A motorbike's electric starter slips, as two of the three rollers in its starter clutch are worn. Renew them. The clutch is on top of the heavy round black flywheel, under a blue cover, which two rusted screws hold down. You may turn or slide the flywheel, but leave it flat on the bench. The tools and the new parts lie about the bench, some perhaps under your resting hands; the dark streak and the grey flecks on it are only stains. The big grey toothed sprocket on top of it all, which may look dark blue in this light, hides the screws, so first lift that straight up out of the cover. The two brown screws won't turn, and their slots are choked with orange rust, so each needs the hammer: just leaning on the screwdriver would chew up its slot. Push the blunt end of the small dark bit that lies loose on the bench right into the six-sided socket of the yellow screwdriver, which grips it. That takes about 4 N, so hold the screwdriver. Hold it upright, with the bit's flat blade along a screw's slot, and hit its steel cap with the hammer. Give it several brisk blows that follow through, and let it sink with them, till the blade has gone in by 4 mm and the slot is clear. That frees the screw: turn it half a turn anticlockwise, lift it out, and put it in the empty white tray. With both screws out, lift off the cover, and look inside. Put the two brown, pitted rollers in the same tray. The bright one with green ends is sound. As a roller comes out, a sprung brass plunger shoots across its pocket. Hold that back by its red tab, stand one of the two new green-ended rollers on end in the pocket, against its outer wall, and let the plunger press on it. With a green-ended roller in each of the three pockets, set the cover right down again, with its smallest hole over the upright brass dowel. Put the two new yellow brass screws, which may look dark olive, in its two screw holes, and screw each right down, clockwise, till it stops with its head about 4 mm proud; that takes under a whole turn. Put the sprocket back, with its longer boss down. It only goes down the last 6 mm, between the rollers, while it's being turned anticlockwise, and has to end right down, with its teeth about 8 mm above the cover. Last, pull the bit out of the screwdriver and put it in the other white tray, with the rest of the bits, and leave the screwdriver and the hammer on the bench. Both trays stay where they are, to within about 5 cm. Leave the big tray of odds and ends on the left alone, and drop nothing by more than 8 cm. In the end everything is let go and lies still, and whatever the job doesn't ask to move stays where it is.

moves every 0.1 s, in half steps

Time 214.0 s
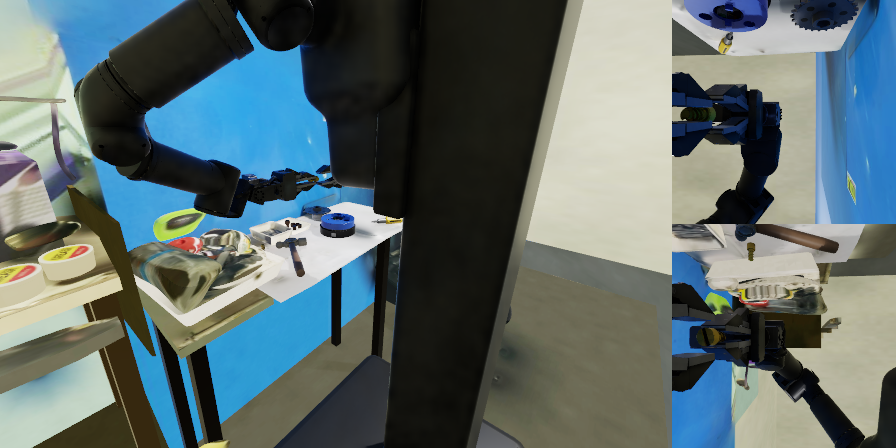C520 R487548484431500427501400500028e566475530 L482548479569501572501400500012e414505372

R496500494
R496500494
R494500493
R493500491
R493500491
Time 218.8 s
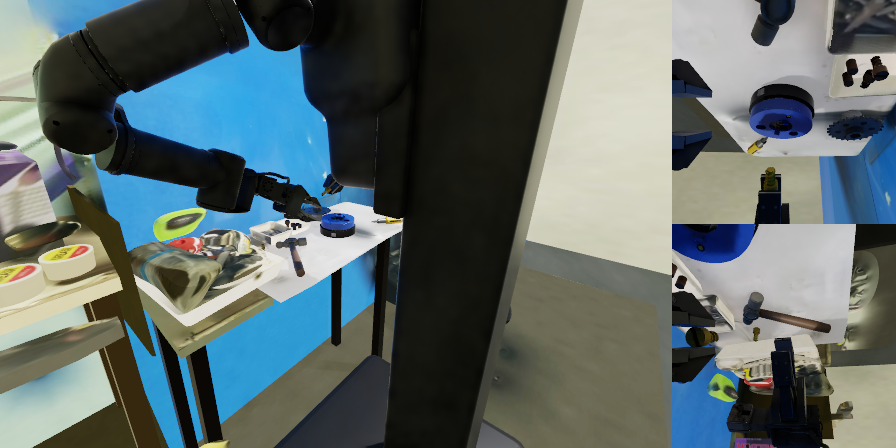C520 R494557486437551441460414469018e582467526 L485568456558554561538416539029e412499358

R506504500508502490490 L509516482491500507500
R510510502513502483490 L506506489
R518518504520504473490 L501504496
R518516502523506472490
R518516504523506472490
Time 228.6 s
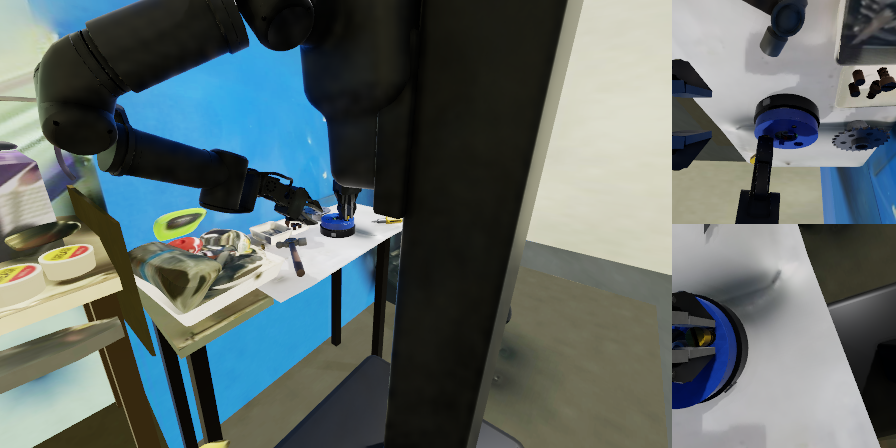C520 R509582489500600500415500447018e560472532 L486569454557557559540418541029e412500358

R500506500
R500506500
R500506500
R500504500
hold
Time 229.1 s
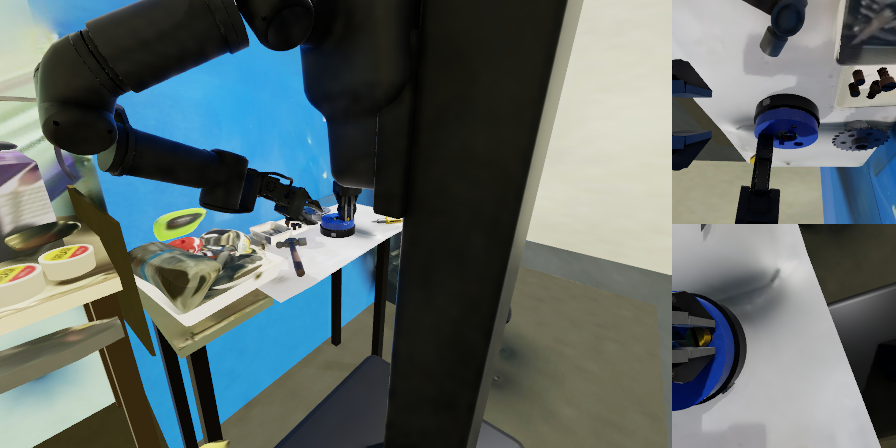C520 R509583489500600500415500447018e559472532 L486569454557557559540418541029e412500358

hold
hold
R499502502500500500514
R499500502500500500512
R502500501500500500510
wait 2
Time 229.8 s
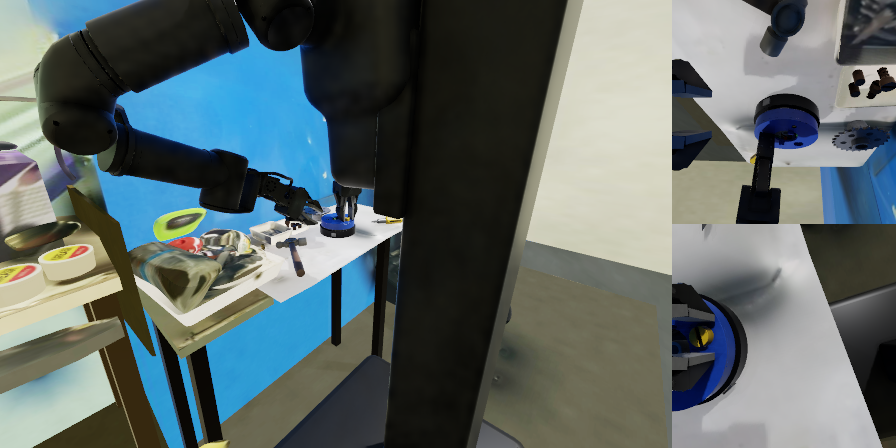C520 R509583490500600500415500447028e559472532 L486569454557557559540418541029e412500358

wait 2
R502496501
R502494501
R499496502500454500500
R500498500500406500500
R497498509504390501500
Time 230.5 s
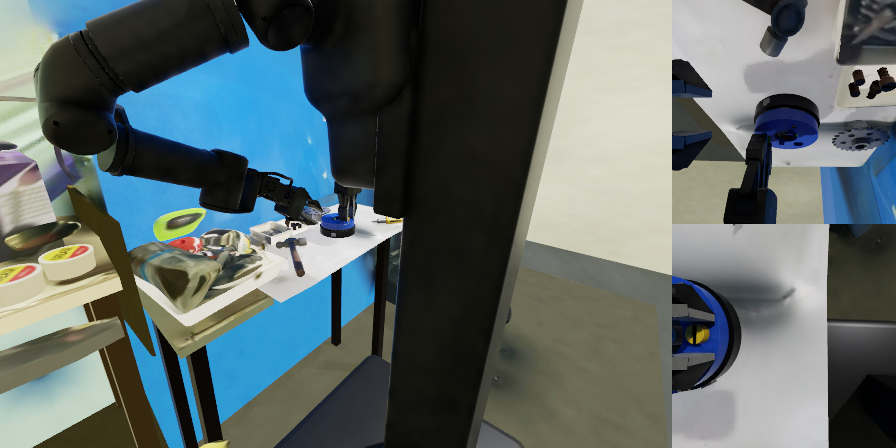C520 R509582488499600499446499416028e552468533 L486569454557557559540418541029e412500358

R498498512504390500500
R497500509503392499500
R495500507502390501500
R498498506502390501500
R501498503503390499500
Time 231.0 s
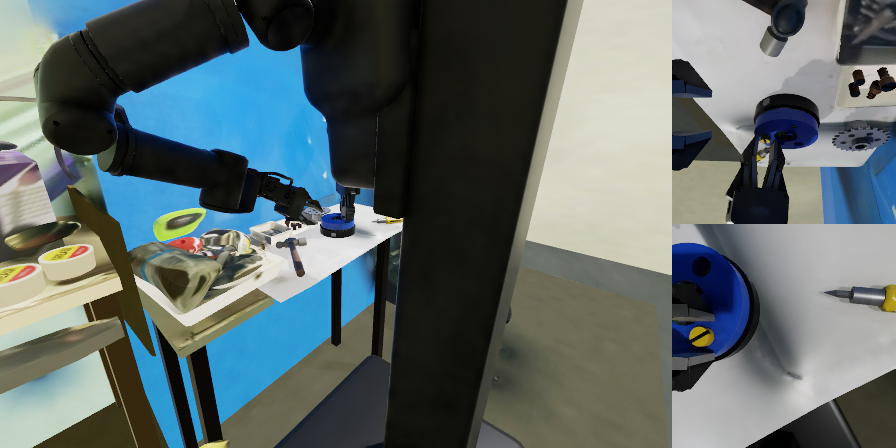C520 R509583490499600499545500411028e529459530 L486569454557557559540418541029e412500358

R500498500503390499500
R503498499501390498500
R504498500501390498500
R508498503503390499500
R508498503503438499500
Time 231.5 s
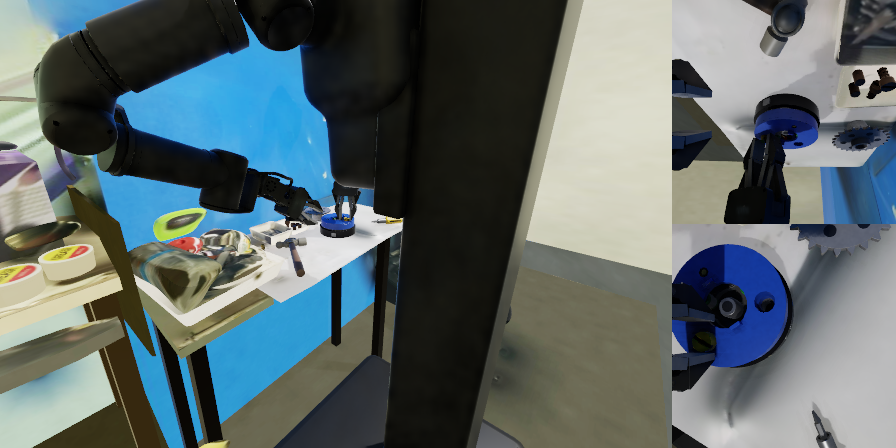C520 R508583490499600500599501485028e511451522 L486569454557557559540418541029e412500358

R509498503501486496500
hold
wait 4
R499502502
R499502502500500500495
R500502500500498500495e508506507
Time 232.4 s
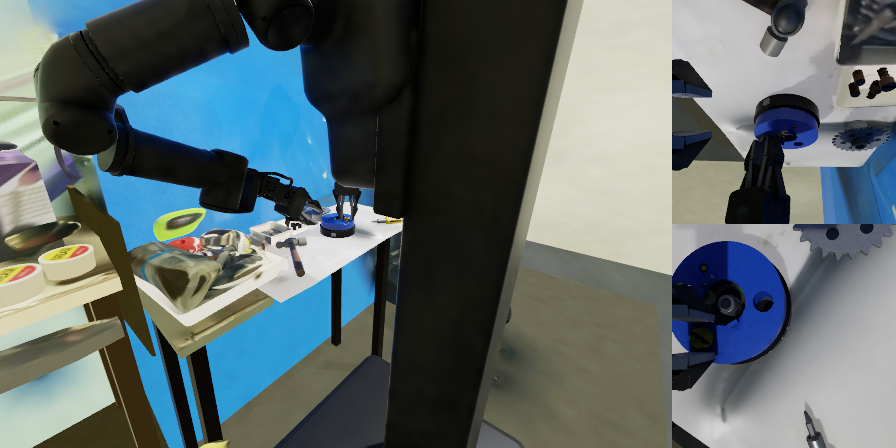C520 R509583490500600500599500488027e509450521 L486569454557557559540418541029e412500358

R501502498500498500491e508506507
R501500496500502500491
R501500498500502500491
R501500498499500502491
R501500498499500502492
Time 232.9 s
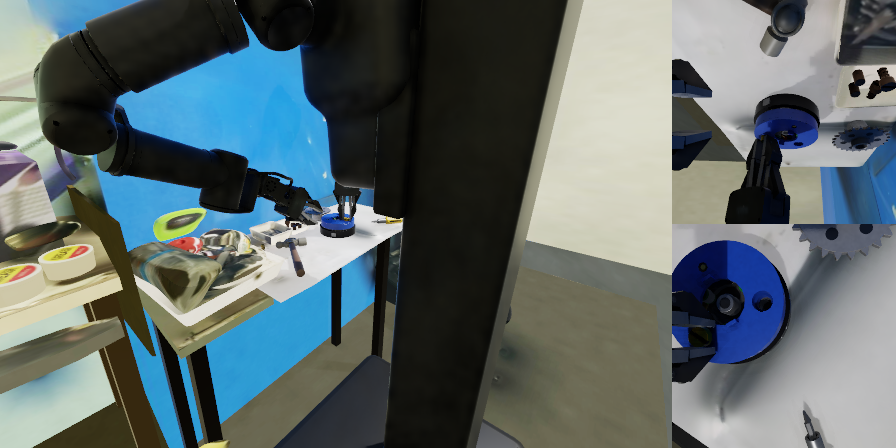C520 R509583490500600500599500488018e510451522 L486569454557557559540418541029e412500358

R501500498500500500495
R501500498500500500495
R501502498500548500506
R501502498500594500500
R497504497497610501500
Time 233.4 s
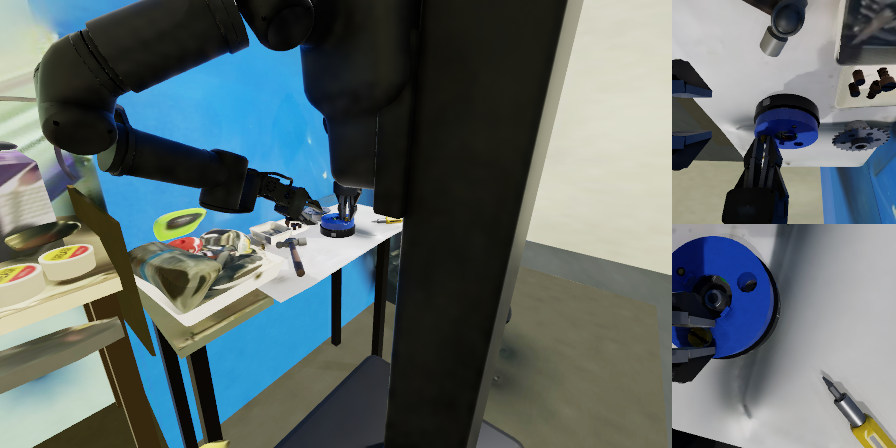C520 R509583490501600501585500447018e519456527 L486569454557557559540418541029e412500358

R496504499497612501500
R498504499499612502500e576534524
R496504499499612502500e574530519
R497504501500610500500
R497502501500610500500
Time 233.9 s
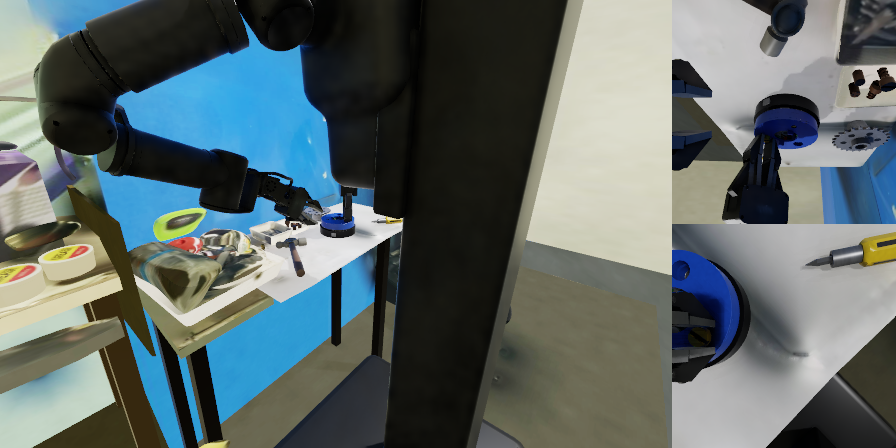C520 R509583489501600500497500400018e540465533 L486569454557557559540418541029e412500358

R497502501499612502500
R497502501501612503500
R499502502502612501500
R499502502500610500500
R499502502499606502500
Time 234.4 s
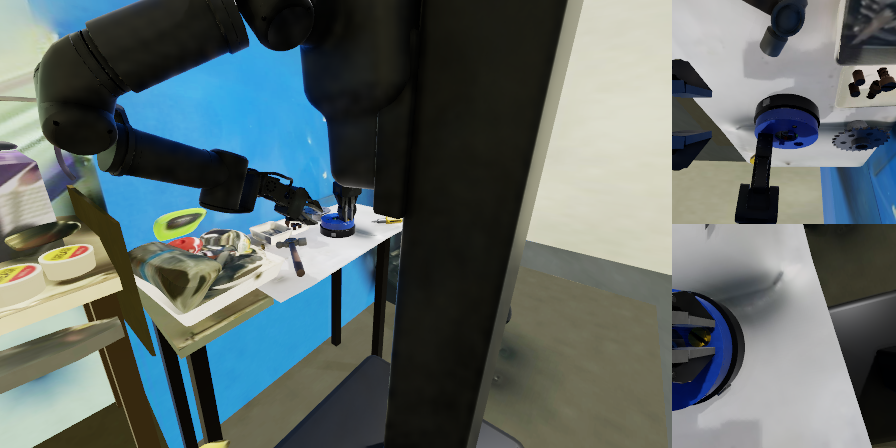C520 R509584489501600500418500443018e559473532 L486569454557557559540418541029e412500358

R500500500501602503500
R500500500502600501500
R501500498500600500500
R501498498500600500500
R500500500500500500500
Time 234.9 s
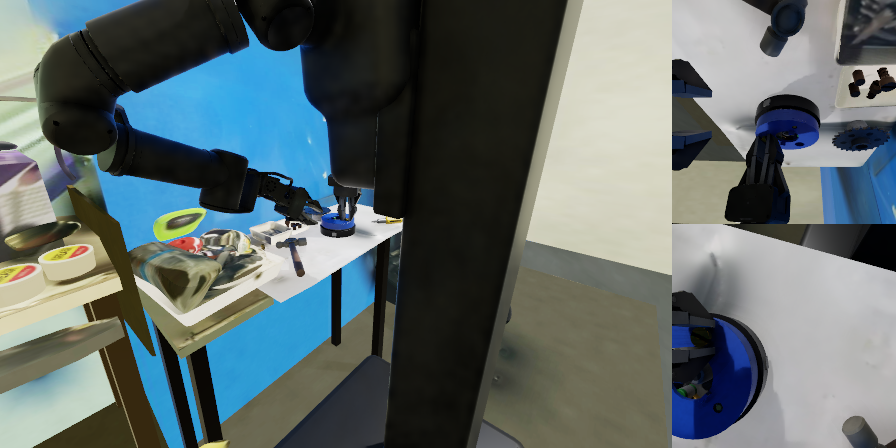C520 R508584490500600500404500529018e564485528 L486569454557557559540418541029e412500358

R500500500500500500500
R507500509503522499500
R503500503501512498500
hold
hold
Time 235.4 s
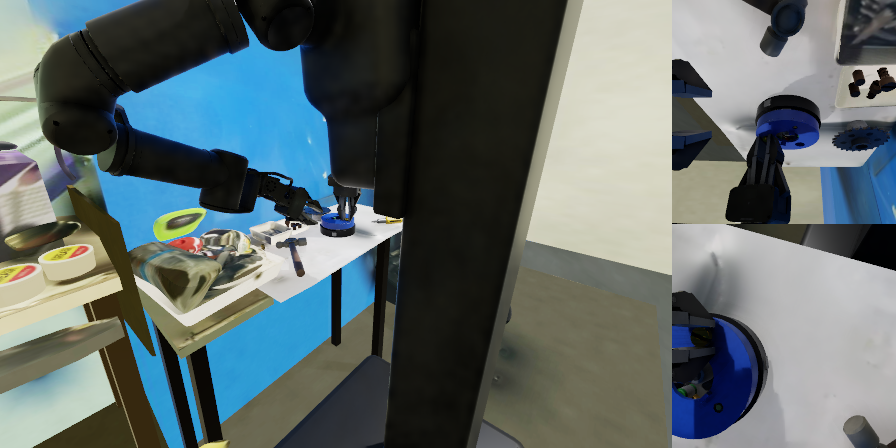C520 R509584491500600501406500534018e564485528 L486569454557557559540418541029e412500358

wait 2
L503500499499502502500e499500502
L508504496500510506500e498500510
L515506495500522511500e496500522
L514514492501530515500e493500531
L508520490501536522500e492500540
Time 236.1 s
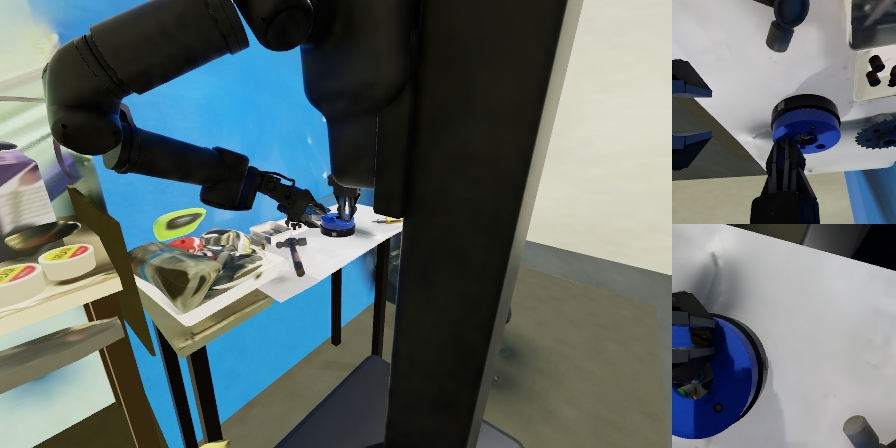C520 R509584491501600501406500534018e564485528 L489572452561563549554423534029e411500363

L499526485499542527500e492498546
L487530483498548533500e491496554
L468536484498550540500e491492559
L450538486497548542500e492490561
L431536490496548545500e494486562
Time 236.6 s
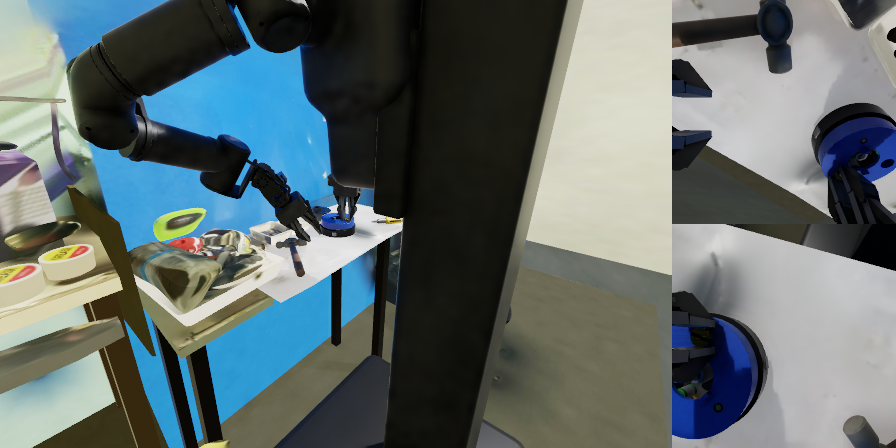C520 R509584491501600501406500534018e564485528 L483582445551584520585447504029e410498376

L415530494495546549500e496484563
L403522503495544549500e497482561
L397512509495538547500e498480557
L396502515496534545500e499480549
L402494517496528541500e501482543
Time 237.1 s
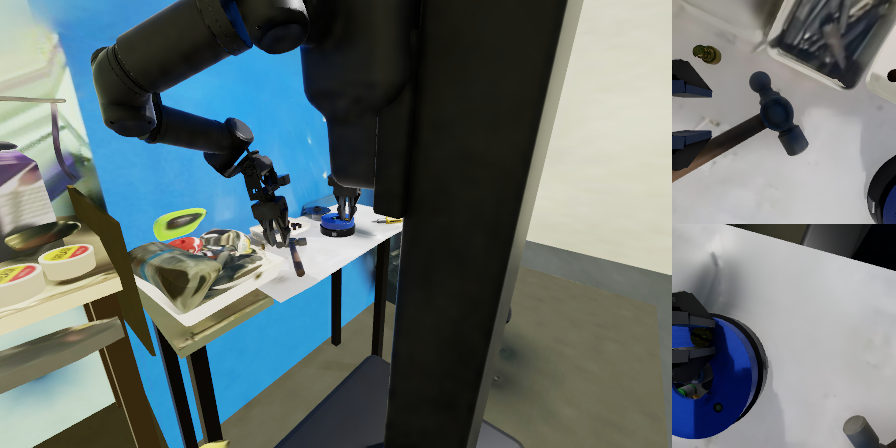C520 R509584491501600501406500534018e564485528 L460586445519598503595483475029e409495389

L418490519498522533500e500484534
L437488515499516525500e500486523
L462490510499510515500e501490515
L485496507500504506500e500496506
L497498503
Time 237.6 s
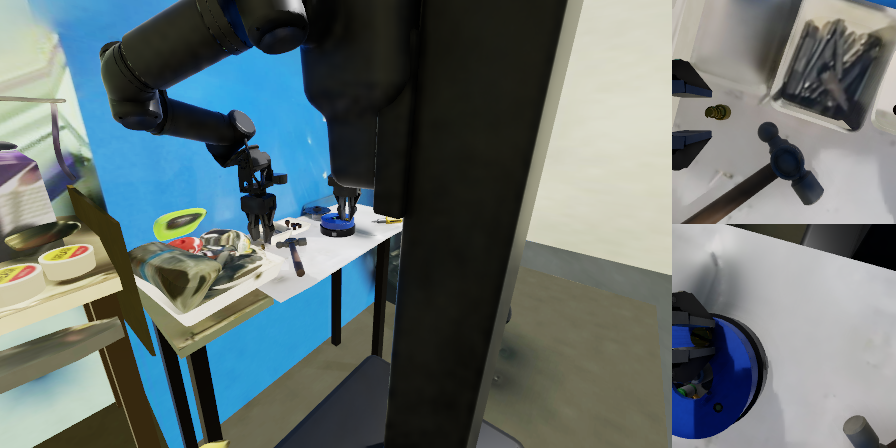C520 R509584491501600501406500534018e564485528 L447585447500600500593500463029e410492395

hold
hold
hold
L499516502e504506501
L500548506e512522507
L503558503e514526507
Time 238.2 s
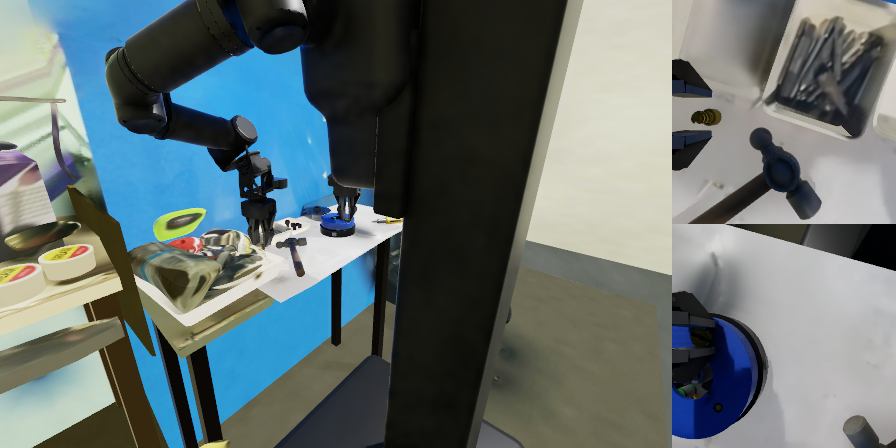C520 R509584491501600501406500534018e564485528 L446590449499600500593501463029e411494396

L506532496e509514503
L503510497
hold
hold
hold
R501500498500500500514 L500500500501500498471
